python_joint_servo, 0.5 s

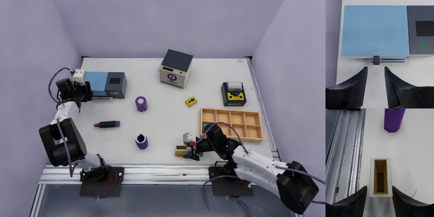R joints 40 50 10 -2 -41 -31, 101 -90 47, 1 87 -50, 100 -1 -1, 52. L joints 23 86 50 -1 19 14, 392 412 112, 82 -1 -58, -2 -100 -1, 35. Camera -150 10 957, 47 1 -88, 0 -100 -1
right.servo_j([0.699, 0.870, 0.171, -0.027, -0.715, -0.536])
right.gripper.move(0.052)
left.servo_j([0.406, 1.499, 0.878, -0.011, 0.329, 0.248])
left.gripper.move(0.035)

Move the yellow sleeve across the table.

right.servo_j([0.699, 0.870, 0.166, -0.018, -0.696, -0.531])
left.gripper.move(0.036)
